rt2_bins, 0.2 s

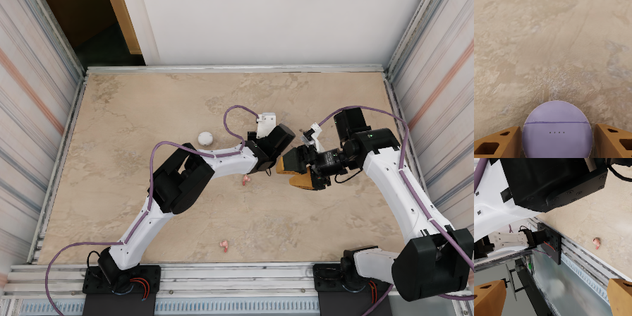R 197 -124 230, -3 86 -51, -1 -51 -86, 70. L 443 -90 34, 81 -3 -58, -2 -100 1, 49. Camera -167 -7 962, 49 0 -87, -1 -100 -1

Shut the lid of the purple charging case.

0 127 128 128 129 131 128 62 125 132 121 132 131 127 240
